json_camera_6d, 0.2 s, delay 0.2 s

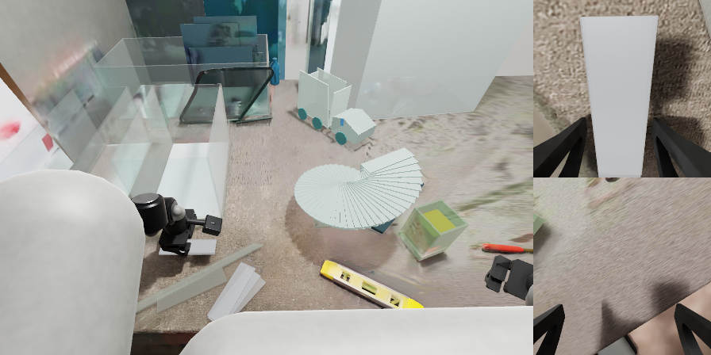R 505 228 535, 24 38 89, 85 37 -39, 89. L -218 180 711, 2 70 72, -1 72 -70, 53. Base. Camera 650, -2 -70 -71
{"right": {"position": [0.505, 0.228, 0.535], "rotation": [0.477, -0.847, 0.234, 0.845, 0.370, -0.386], "gripper": 0.089}, "left": {"position": [-0.218, 0.180, 0.711], "rotation": [1.000, -0.005, -0.022, -0.012, 0.718, -0.696], "gripper": 0.053}, "base": [0.000, 0.000, 0.000]}

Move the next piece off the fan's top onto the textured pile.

{"right": {"position": [0.505, 0.228, 0.535], "rotation": [0.477, -0.847, 0.234, 0.845, 0.370, -0.386], "gripper": 0.089}, "left": {"position": [-0.216, 0.173, 0.706], "rotation": [0.999, 0.006, -0.035, -0.028, 0.725, -0.688], "gripper": 0.055}, "base": [0.000, 0.000, 0.000]}
